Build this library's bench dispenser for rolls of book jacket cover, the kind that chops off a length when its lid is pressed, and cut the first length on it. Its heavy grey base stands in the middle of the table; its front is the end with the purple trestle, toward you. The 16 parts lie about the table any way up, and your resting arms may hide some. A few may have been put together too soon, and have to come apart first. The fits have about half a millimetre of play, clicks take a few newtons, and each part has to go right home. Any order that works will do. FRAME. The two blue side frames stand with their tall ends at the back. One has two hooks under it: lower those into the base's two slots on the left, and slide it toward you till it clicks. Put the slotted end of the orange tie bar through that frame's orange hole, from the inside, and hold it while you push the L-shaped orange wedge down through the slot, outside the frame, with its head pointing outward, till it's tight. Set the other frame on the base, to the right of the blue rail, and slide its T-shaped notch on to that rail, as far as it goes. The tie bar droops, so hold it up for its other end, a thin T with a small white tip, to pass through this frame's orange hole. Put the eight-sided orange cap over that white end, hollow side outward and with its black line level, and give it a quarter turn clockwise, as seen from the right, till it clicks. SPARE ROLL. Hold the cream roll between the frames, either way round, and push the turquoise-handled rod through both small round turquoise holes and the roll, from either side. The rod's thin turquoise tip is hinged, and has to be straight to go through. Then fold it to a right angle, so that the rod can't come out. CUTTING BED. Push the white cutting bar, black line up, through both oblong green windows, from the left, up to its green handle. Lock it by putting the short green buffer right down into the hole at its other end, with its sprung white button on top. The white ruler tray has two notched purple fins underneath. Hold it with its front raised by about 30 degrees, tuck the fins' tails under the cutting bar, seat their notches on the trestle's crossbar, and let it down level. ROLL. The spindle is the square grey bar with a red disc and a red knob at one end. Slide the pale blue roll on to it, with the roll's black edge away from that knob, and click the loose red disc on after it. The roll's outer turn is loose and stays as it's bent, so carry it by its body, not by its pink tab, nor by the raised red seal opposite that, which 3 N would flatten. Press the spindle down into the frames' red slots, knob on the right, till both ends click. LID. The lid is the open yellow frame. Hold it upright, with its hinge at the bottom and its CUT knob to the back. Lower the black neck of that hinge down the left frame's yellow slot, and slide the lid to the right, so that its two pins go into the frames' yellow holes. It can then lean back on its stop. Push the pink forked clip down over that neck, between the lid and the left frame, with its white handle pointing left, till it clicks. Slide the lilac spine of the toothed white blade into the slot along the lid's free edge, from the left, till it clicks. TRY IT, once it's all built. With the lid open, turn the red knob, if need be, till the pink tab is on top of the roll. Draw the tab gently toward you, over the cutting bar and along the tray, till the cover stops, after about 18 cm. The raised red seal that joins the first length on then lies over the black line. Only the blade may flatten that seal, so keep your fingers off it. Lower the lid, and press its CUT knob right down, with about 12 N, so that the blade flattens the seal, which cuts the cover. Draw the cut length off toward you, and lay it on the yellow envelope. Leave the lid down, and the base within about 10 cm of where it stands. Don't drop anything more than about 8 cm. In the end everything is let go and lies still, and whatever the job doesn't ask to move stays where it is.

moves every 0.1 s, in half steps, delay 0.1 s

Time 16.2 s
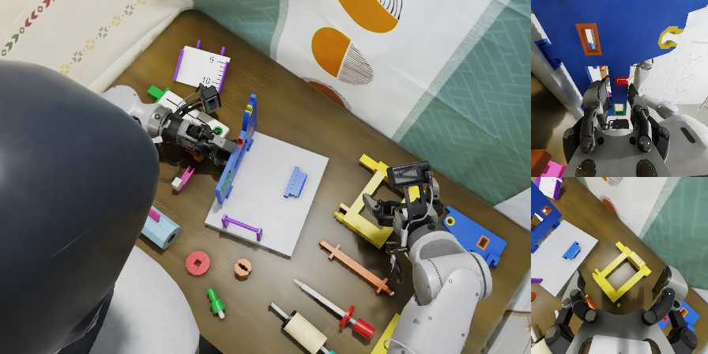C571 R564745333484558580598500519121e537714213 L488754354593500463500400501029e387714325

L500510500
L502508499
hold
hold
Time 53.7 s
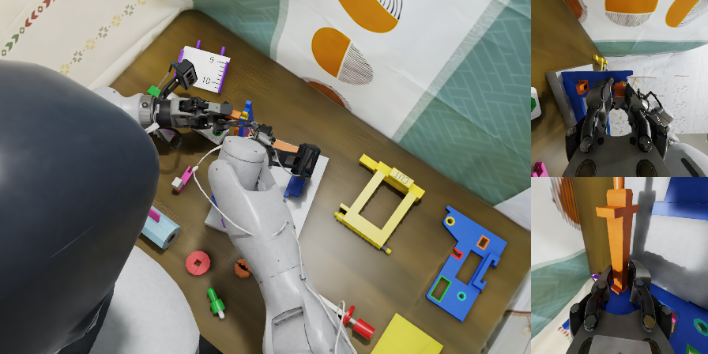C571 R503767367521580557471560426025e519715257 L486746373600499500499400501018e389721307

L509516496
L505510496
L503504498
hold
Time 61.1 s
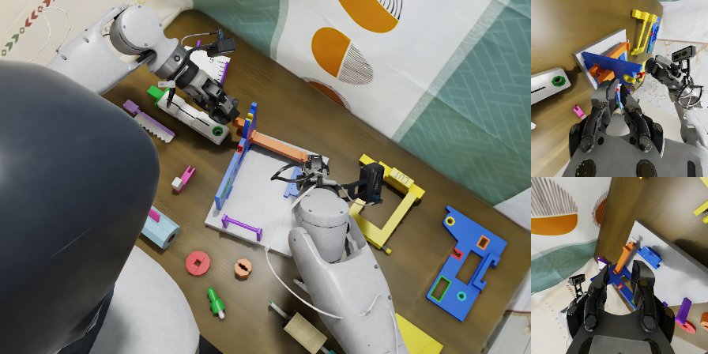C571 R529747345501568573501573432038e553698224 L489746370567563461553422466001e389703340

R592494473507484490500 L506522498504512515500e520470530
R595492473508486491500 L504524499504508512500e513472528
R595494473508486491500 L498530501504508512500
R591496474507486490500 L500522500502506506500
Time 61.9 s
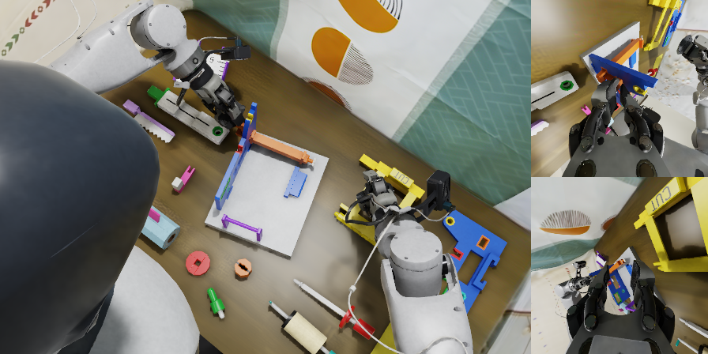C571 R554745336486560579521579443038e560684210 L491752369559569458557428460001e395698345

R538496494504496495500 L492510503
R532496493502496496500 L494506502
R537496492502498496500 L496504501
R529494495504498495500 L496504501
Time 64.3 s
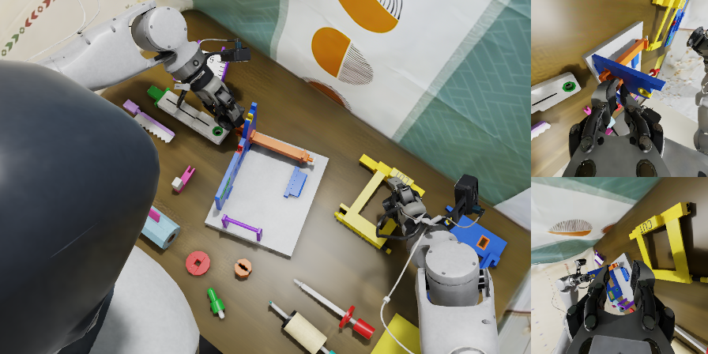C571 R563744333483558580527581447038e561682209 L491754370558570458557429460001e394695347

L504510499
L503510498
L500510497e499494506
L499506498e496492505
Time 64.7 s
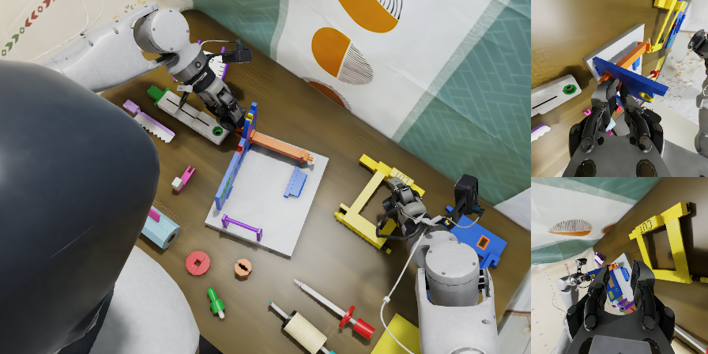C571 R563744333483558580527581447038e561682209 L492755370558570459558429460001e394695348

L497504500
hold
L499504498
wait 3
R513508490494496492508 L499488498
R524516479488492487508 L499474498
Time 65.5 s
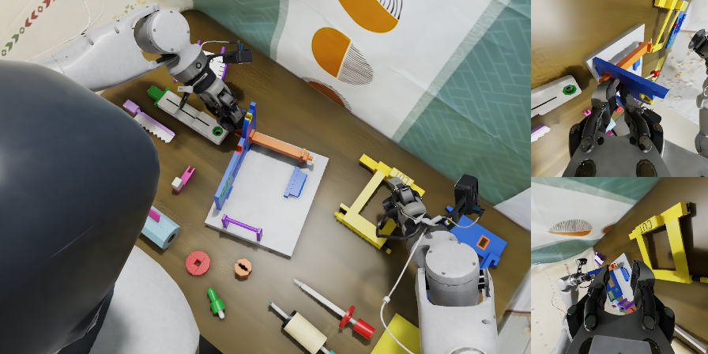C571 R564745332484560579530579446041e561682209 L491755370557571459559430460001e393694348

R539526468481490482506 L499452498
R547532459478488474500 L501438502
R550532457477486473500 L504430502
R549530458476486475500 L504432502
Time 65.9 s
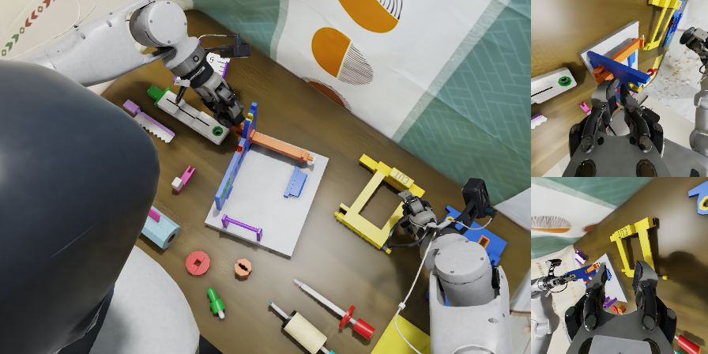C571 R573752324488573567547563439046e562680209 L491746369557571459559430460001e391692350

R530516477486494485500 L504456502
R530518477486494485500 L504450502505500506500e494468519
R539528465482488479500 L503434498504498515500e501452527
R529520475486492485500 L507442500506502508500
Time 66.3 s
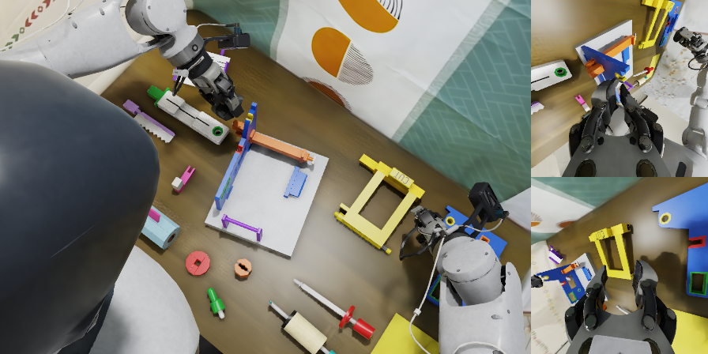C571 R581757317495582557560548435046e562678210 L491736369553575461564434460001e390687353

R527518477486492485500 L506452498505500516520
R537528467479488478500 L505450496506496531520
R526520478485494486500 L513452498508500517512
R524518479486492485500e498508507 L512472496508502517500e527450519
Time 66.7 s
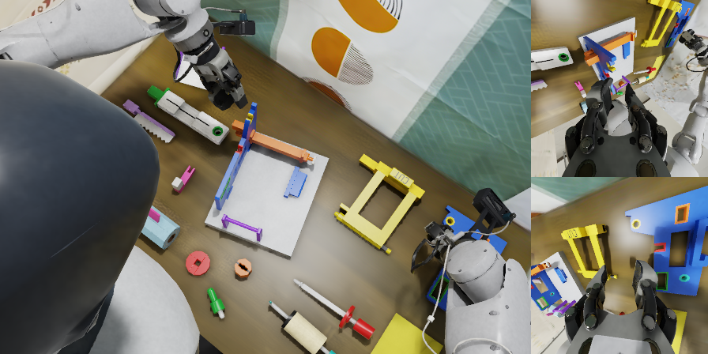C571 R588761312502588547568533435046e563677212 L492727369542583464573445459021e395678357

R539528465480486477500e499508508 L502486496506498531500e540438520
R525520476488494487500 L507482500507500520500
R523520477486492488500 L508492501507498520500
R536528468479488478500 L504506499506496531500
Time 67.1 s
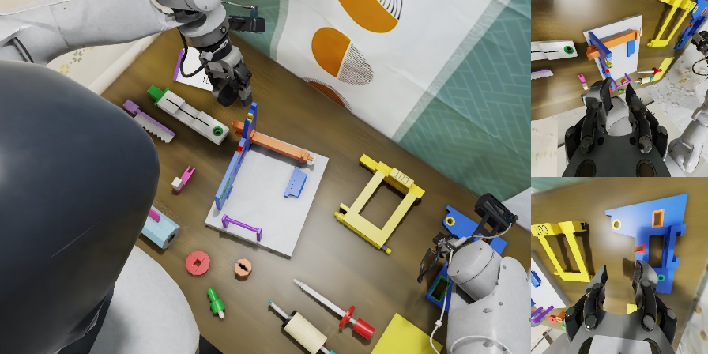C571 R595765305511592537576516437046e563678213 L492727369527591468583461460021e403670359

R537528467480490480500 L512516493508498534500e573448500
R526524475485490484500 L510528497509496536500e578450494
R514512489493494490500 L503542500510496533500
R499504498 L504544499507498525500
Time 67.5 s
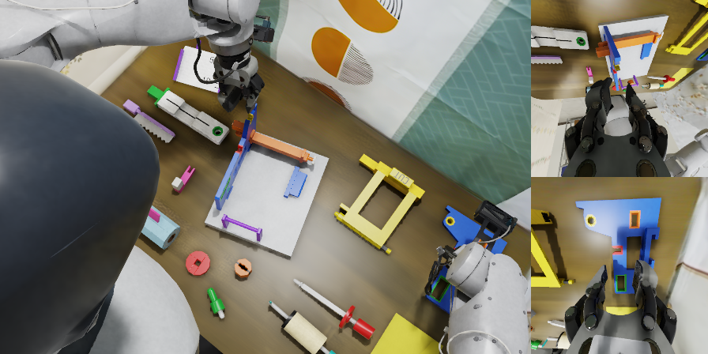C571 R602770300521594528581499441046e563678215 L493733368505596474591485461021e416664358

L503540498503498520500
L504526499502498513500
L504520499502500509500e532484489
L502520499502500506500e527482489
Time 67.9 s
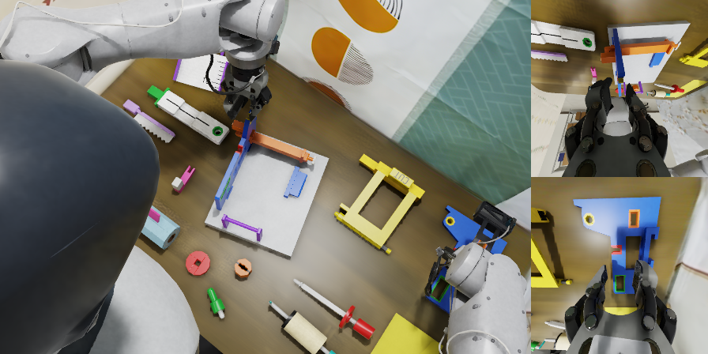C571 R602770300521594528581500441046e563678215 L494740367494596474592495462021e425663354

L499516506505500506500
L501512502502500506500
L503510498
L502512496501500504500
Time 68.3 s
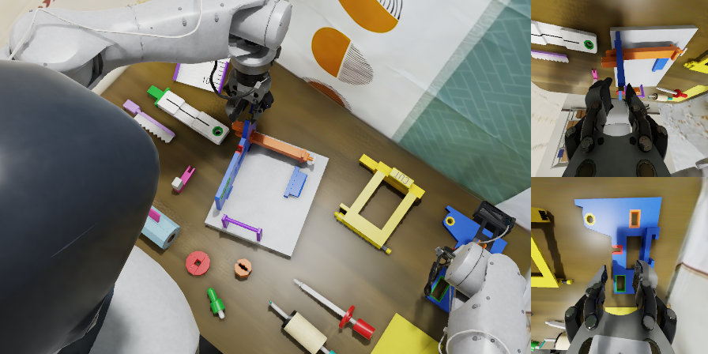C571 R601770300521594528581500442046e563678215 L494743367491597477593500462021e430662352

L502514499e525490486
L502512496500500503500e523486487
L498502507
L501496504
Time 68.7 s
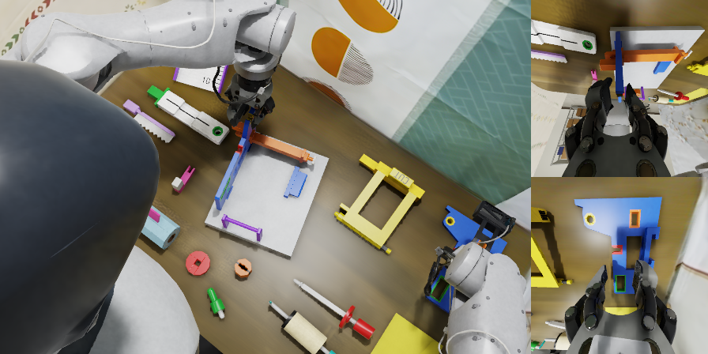C571 R601770300521594528581500441046e563678215 L494746367488597477593503463021e432661350

L503496500
L502496499
L503496498
hold
hold
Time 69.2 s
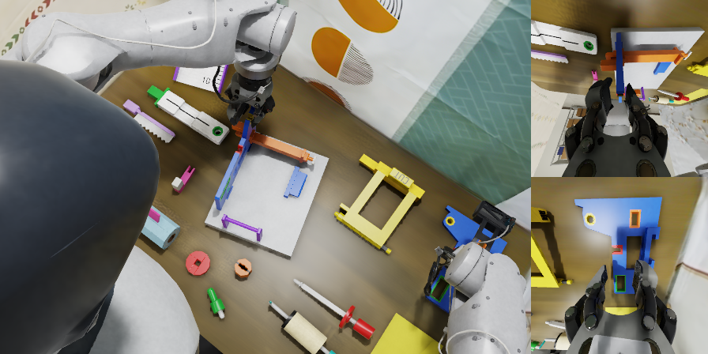C571 R601770300521594528581500441046e563679215 L494745367488597477593502463021e433661350

hold
R504516505
R506530508498500501500
R502528503
R502524503
R505522504
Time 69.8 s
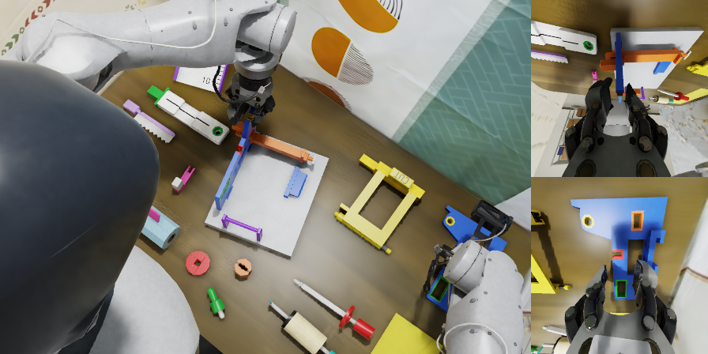C571 R602774302520594528581500442046e563681218 L494745367488597477593502463021e433661350

R504522502
R504518502
R503516500
R502510499
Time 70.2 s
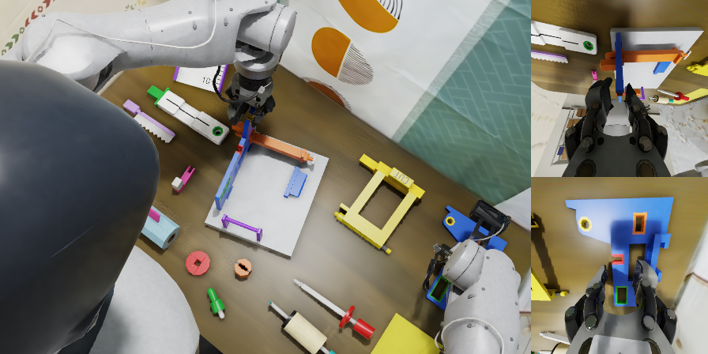C571 R603778303520594528581500441046e562682221 L494745367488597477593502463021e433661350

R503510500
R506514501
R504514499
R500508497500500500460
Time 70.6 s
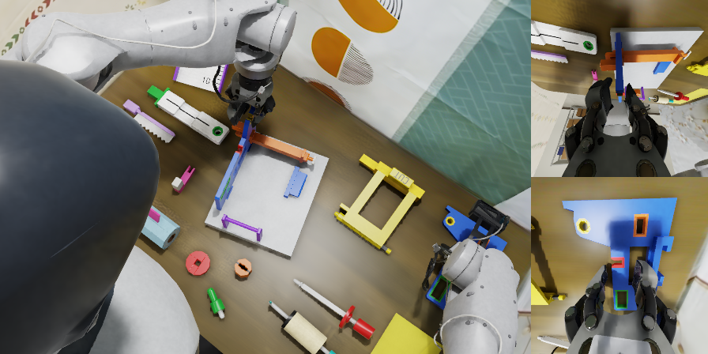C571 R603780303520594528581500441046e562683222 L494745367488597477593502463021e433661350

R500502497500500500460
R500502497500500500467
R502502499500500500470
R500500497500500500470
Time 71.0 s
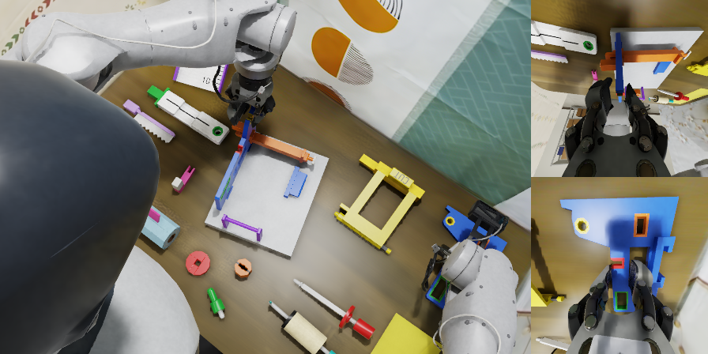C571 R603780303520594528581500441032e562683221 L494745367488597477593502463021e431660351

R500500497500500500470
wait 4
R502486499 L500480500498506494500
R502470499 L500462500496512485500
R492442509505500506490 L502438503496516475500
R482420519508500511490 L503426500495520471500
R463414531514498519490 L503424500495520466500
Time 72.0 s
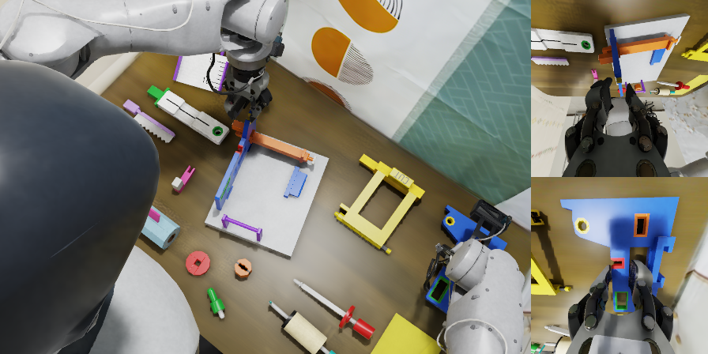C571 R600771303515595529581505442032e563680218 L495735367500597475587487452021e422655356

R447418535519496528490 L502428499495516464500e425462527
R441430535521494532490 L500434500495510464500e423470521
R442436536521496532490 L497440502496510465500
R443450533519498531490 L500448500493506465500
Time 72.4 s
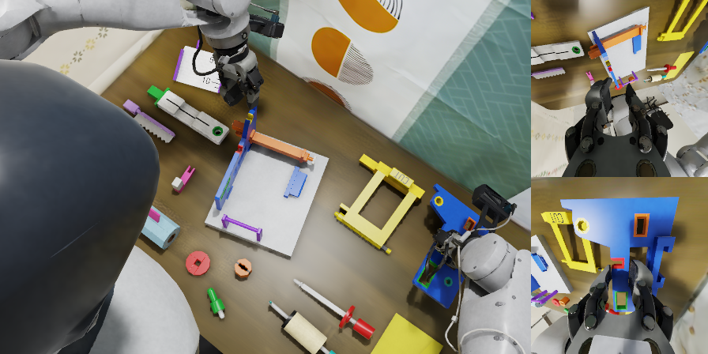C571 R587757310492591542578531447032e563677214 L495721367522593470575464444021e407650361

R441458532517496530490 L502454499492502466500
R463474521512496519490e495514496 L498474497493500478500
R460478523513498520490e493518498 L498476497493498478500
R443476531516498528490 L502468496491498469500
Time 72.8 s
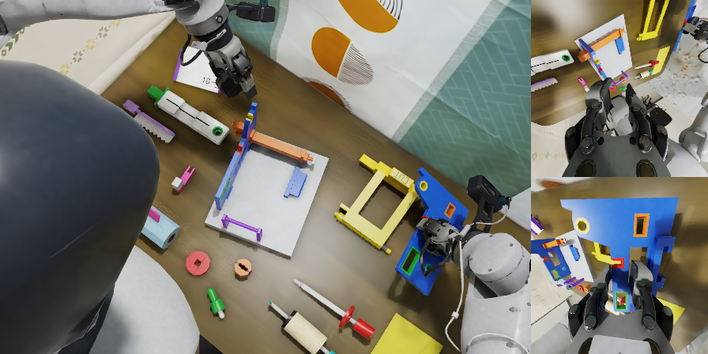C571 R577751315476583550572550452031e563678213 L496713366540585465565447446021e396652362

R458484521512496519490 L498478501493498478500
R460484523513496520490 L497482500493496478500
R445480529517498530490 L502476496490494470500
R460488523512498519490 L496486501493494480500
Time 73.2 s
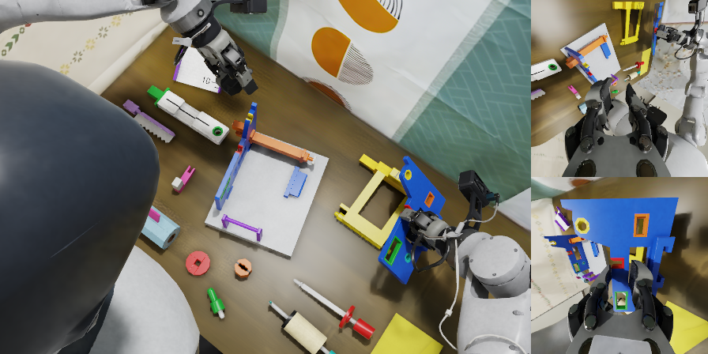C571 R566747320460571558562568460031e562681214 L496707366558572462554431451021e387655361

R461492522512498519490 L497488500493494480500
R446484531517496530490 L502480496488490471500
R458492521510496520490 L496490501491492482500
R458496521510498520490 L494494499491492482500
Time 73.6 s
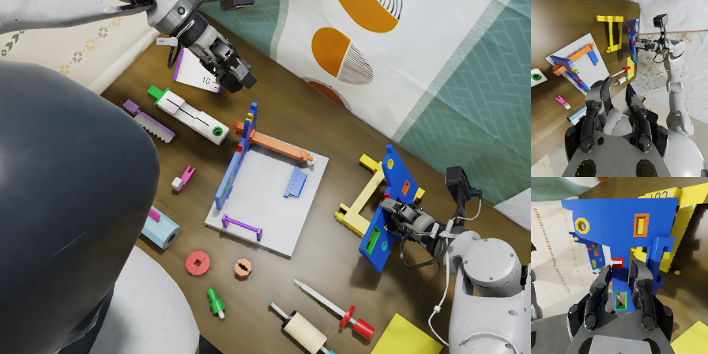C571 R557746323449560562552579467031e561685216 L495705367569561461546421458021e379659360

R446490531517498530490 L502482499488488471500
R458496521512496519490 L496496501491490484500
R458502521510496520490e483536518 L496498498489488486500e473528488
R445498529517496530490e475548527 L502488499485484474500e464534482
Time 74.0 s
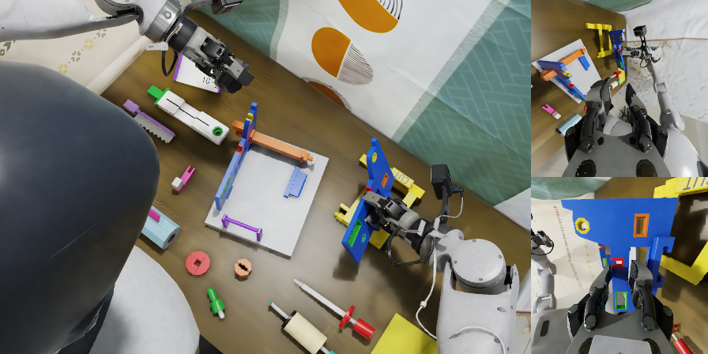C571 R549745328439545565540589476031e558690219 L496702366581546464535412467021e373663358

R454502522511498522490 L494500499490490483500
R457510523511498522490 L496502498490488487500
R449508531517498530490 L503488500487482477500
R456512521510498520490 L496500498489488486500
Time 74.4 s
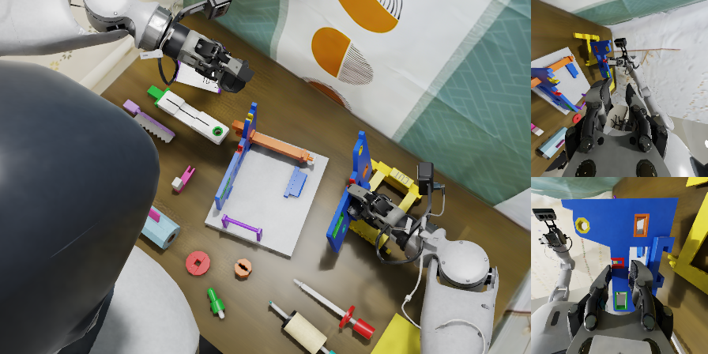C571 R539746332431525568522597486031e554697224 L496700367591529470523405478021e368667355

R457516523510498520490 L496504498489488488500
R452520529516496528490 L498494501486482481500
R453522523511496522490 L496504498488488487500
R460524523509500518490 L496506498486486485500
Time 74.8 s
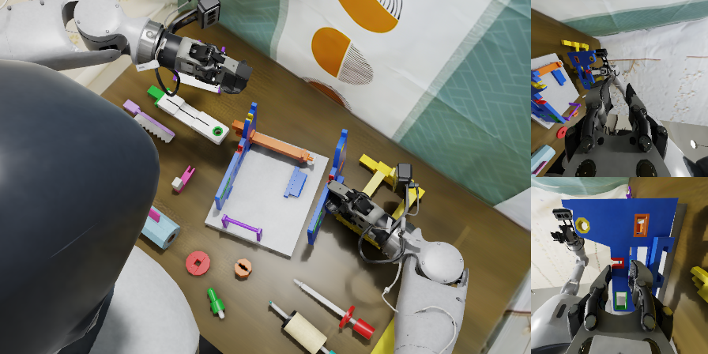C571 R530751336427510567508599494031e547705233 L496700367595518476515402488021e364670353

R463526523512498519490 L500496500482478479500
R467530520505498514490 L496506495478476481500
R480516520502502506490 L496504495478476481500
R495500514 L498504497477476483500
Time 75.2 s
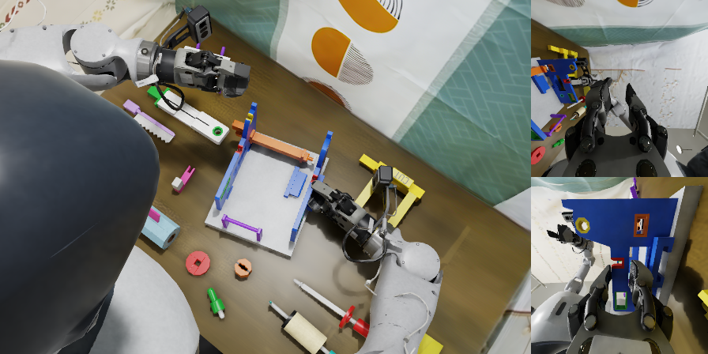C571 R524756338426501567500600499031e540709241 L496699368600499492500400503021e361674350

R498498507 L498506497475476484500e490534480
R500498503 L499504496475476484500e493536480
R500498503 L499504496475474484500
R500498503 L499506496476474485500
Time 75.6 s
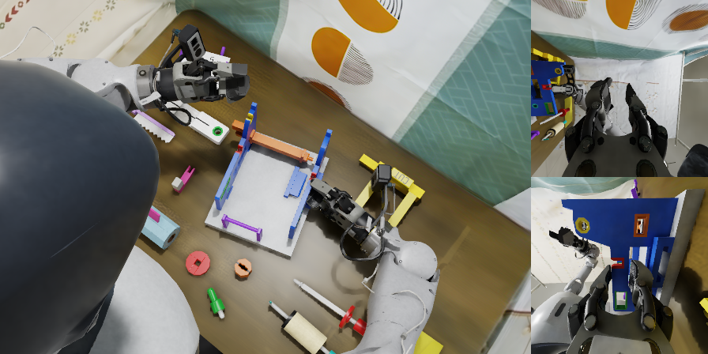C571 R524756339426500567499600499031e540709242 L495699368598487513485403518021e360680347

R500498503 L500508493475476487500
R500498503 L500510493473476488500
L500510493473476488500
L501510494473476488500
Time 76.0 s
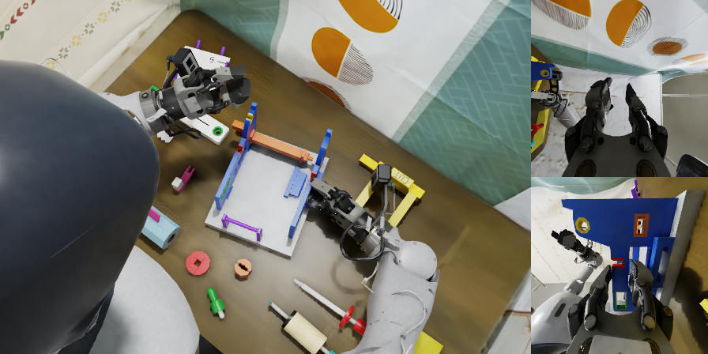C571 R524756339426500567499600499031e540709242 L495701368592482534471410532021e362687344

L501510494474476489500
L501512494473476491500
Re509492506 L501512494471476492500e518548471
Re509490506 L501514494471476492500e521552464
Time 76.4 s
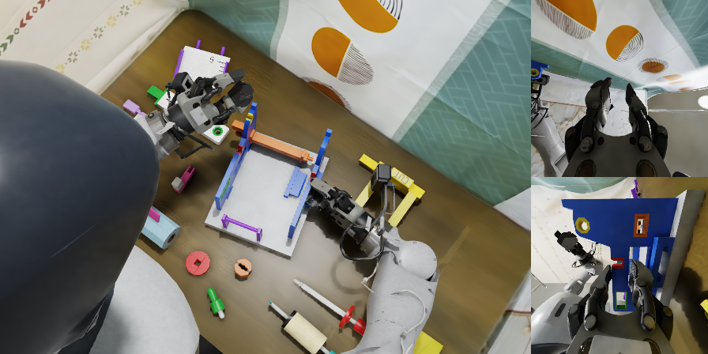C571 R524756339427499568498600500031e540709243 L495704368583485554458419542021e367695340

R500504497 L499516496470476490500
L499516496471476492500
L499516496471476492500
L499518496471478492500e531550454
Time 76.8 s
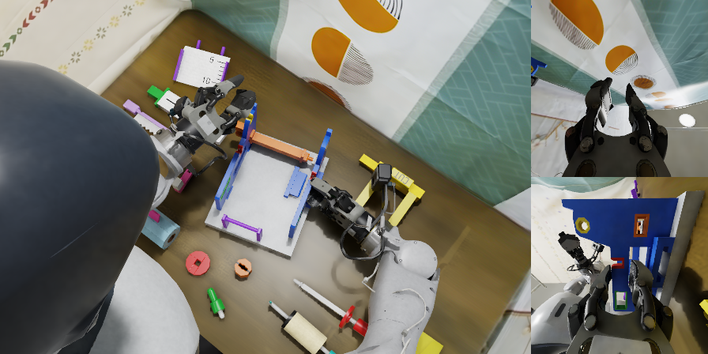C571 R524756339426500567499600499031e540708243 L494708368570494571445432549021e373704334

L501522494470478493500e532552446
L498528497468476494500
L499526498468478494500
L498526501468478494500
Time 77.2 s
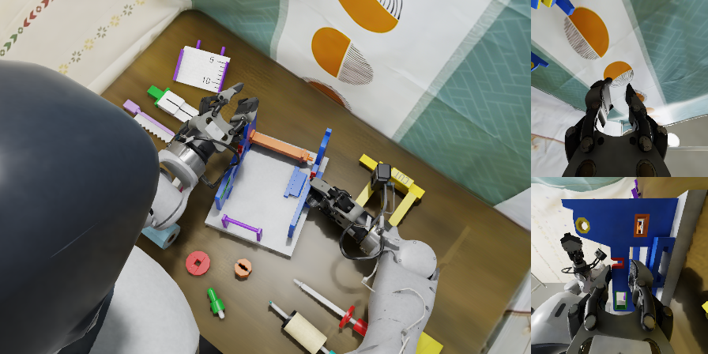C571 R524756339426500567499600499031e541708243 L494712367559507580436444553021e379712326

L500528500468478494500e541538439
L499532498469478496500e541538431
L494540499466478495500
L497540500466480495500
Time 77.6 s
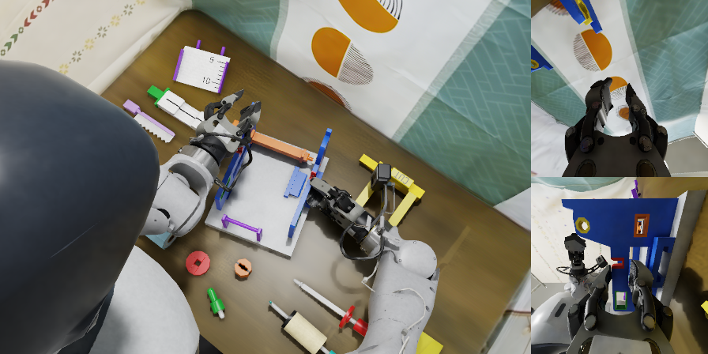C571 R524756339426500567499600499031e541708243 L494720366545527585424461553021e389719314

L498538501466480495500e545520441
L498540501466480495500e547520429
L494548499465478497500
L494550499465480497500
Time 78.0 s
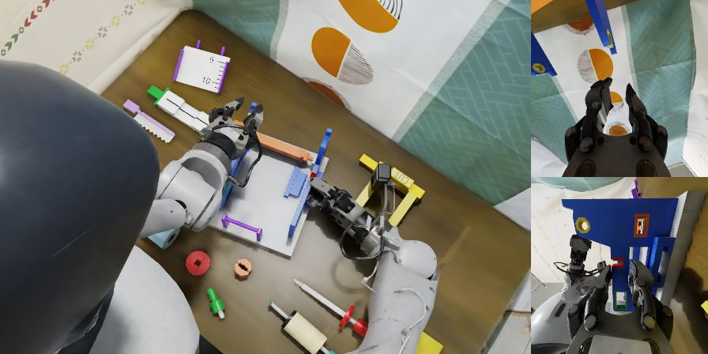C571 R524756339426500567499600499031e541708243 L494728366534546582416476549021e398722304

Re508492504 L497548500466484495500e544504442
Re508492504 L497528502480490497500e534504439
R498504497 L494530499482490499500
L494532502482490499500
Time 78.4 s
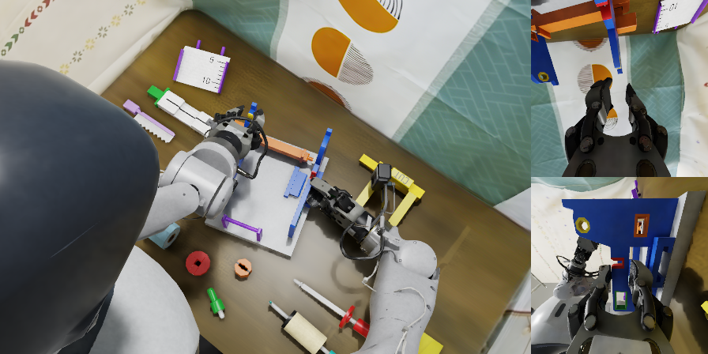C571 R524756339426500567500600499031e542707243 L494735365529559575412487545021e405722295

L497528502483490498500e527496472
L497520502486492498500e525496471
L496516498490494500500
L496516501493496500500
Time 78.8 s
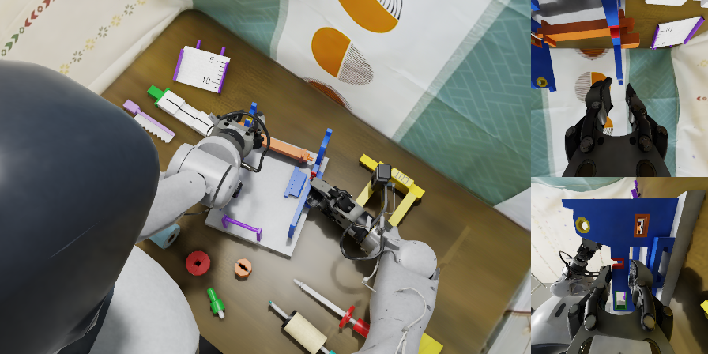C571 R524756339426500567499600499031e542707243 L494739365526566570409492541021e409722292

L497516500492496499500
L496516501489494498500
L498514501489494498500
L498510504493496500500
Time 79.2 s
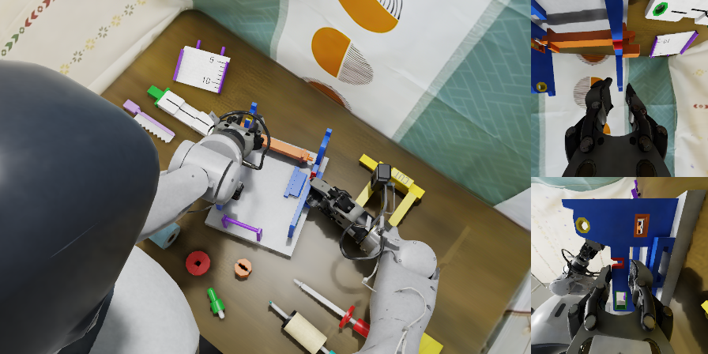C571 R524756339426500567499600499031e542707243 L494742365525571566408496539021e411722291

L497506502
hold
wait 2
L500512510
L502520519
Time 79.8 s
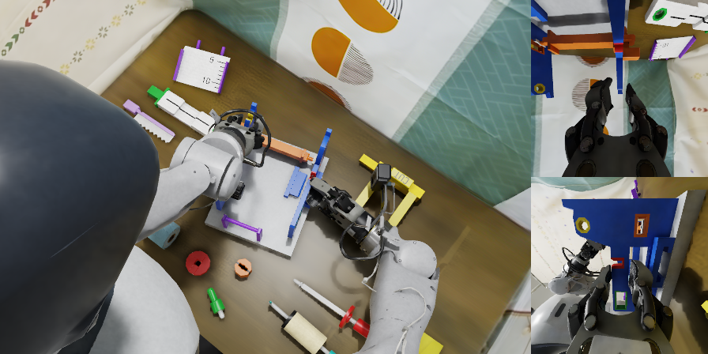C571 R524756339426500567499600499031e542707243 L494744366524572566408496538021e412721292

L500516517
L501512514
L504512515
L501512514
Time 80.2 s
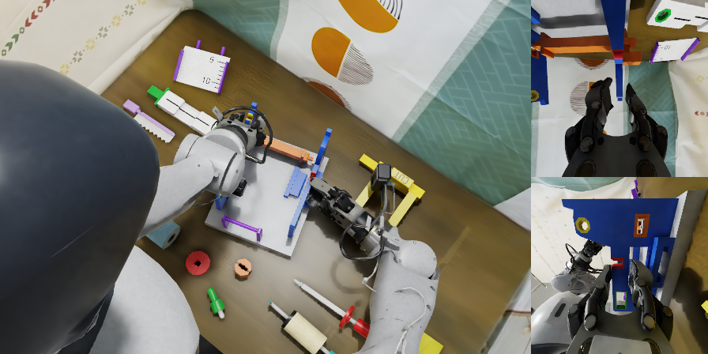C571 R524756339426500567499600499031e542707243 L495747369524572565408496538021e412721293

L500510513
L501510512
L501510512
L501510512
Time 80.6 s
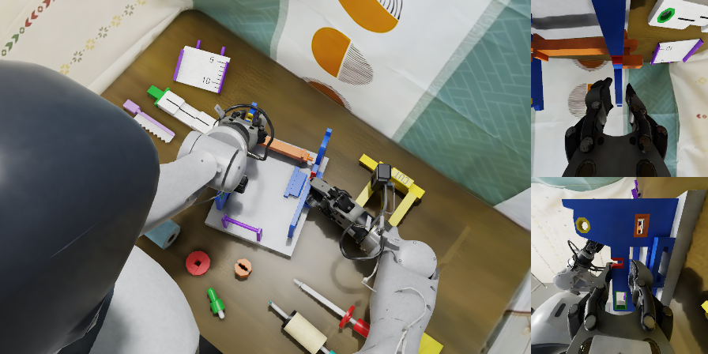C571 R524756339426500567499600499031e542707243 L495749371524572566408496538021e413721294

L500506507
L500502503500498500479
L500500503502498499479
L500498503502500499490
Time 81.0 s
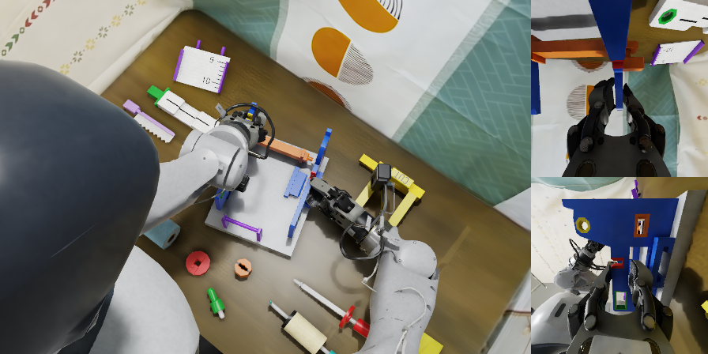C571 R524756339426500567499600499031e542707243 L496750371524572566407496537011e413721294

L498498501500500500490
L498498501500500500490
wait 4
L497500502499500498490
L494500502499500496490
L494500502499500496490
